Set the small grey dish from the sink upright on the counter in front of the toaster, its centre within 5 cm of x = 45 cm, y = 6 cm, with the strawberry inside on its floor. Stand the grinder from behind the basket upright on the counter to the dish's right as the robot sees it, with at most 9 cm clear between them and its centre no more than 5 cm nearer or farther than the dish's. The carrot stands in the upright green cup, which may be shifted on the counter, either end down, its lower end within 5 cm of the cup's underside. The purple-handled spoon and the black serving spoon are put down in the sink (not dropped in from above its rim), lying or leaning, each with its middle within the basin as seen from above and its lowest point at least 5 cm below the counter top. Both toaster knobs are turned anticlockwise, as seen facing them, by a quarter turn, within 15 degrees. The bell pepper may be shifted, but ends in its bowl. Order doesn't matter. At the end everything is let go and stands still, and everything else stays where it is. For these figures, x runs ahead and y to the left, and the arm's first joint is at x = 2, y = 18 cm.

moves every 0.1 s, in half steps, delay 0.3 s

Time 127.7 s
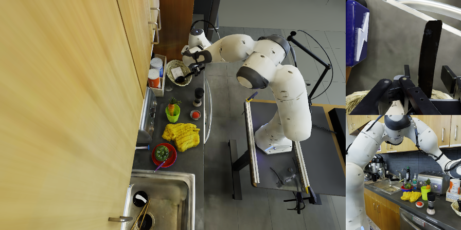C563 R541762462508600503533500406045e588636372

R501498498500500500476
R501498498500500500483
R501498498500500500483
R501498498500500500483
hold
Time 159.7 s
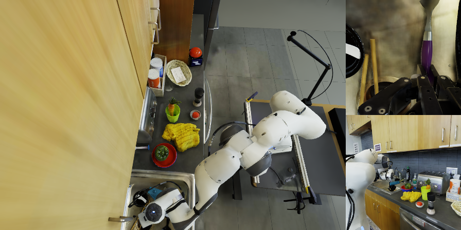C563 R486802243500600500595500470010e576682301

hold
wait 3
R500498500500500500517
R500498500500500500517
R500498500500500500516
R500500500500500500506
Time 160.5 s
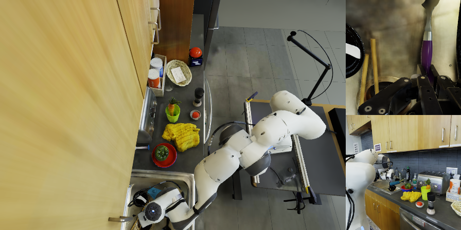C563 R486802243500600500595500470010e576682301

hold
hold
hold
hold
hold
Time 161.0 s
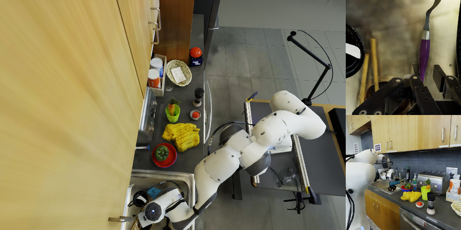C563 R486802243500600500595500470026e576682302

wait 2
R502470501
R502442501
R502414501
R507394503
R515388510
R523388513504500495500
R527392514505500494500
R529394515505498494500
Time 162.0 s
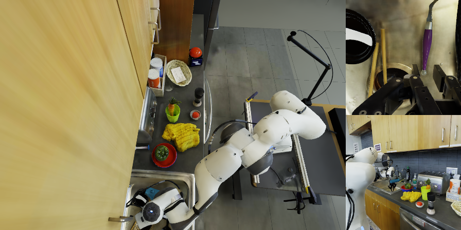C563 R482790241498600498595502470026e576676302

R529396515504500495500
R527398517
R527398517
R529398518504500495500
R527426517505500497500
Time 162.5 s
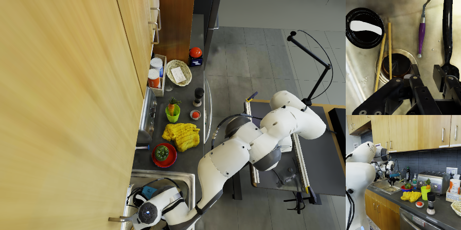C563 R482771241498600498595501470026e578665304

R527456517505500497500
R526482516
R523498516
R520500516
R517496514
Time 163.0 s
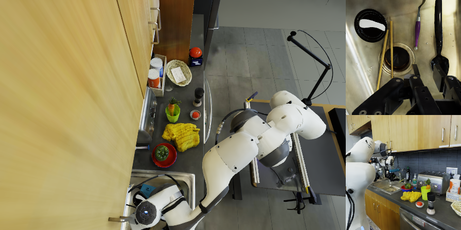C563 R483758241499600498595501470026e581657305

R514492511
R510490510
R507492508
R503496505
hold
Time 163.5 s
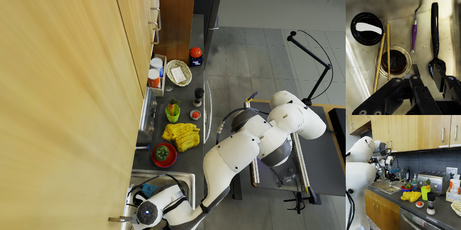C563 R485759242500600499596500471026e581656305

hold
R496504499
R496504499
R494502498
R495502496
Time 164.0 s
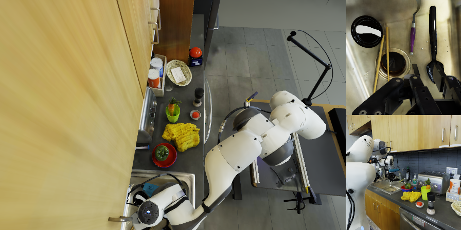C563 R486758243500600500596500471026e582654305

R495502496
R495502496
R495502496
R495502496
R495502496
R495502496
R495502496
R495502496
R497504497
R498504499
hold
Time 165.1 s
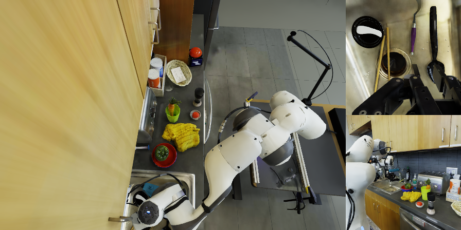C563 R486758243500600500595500470026e582654305

hold
hold
hold
hold
hold
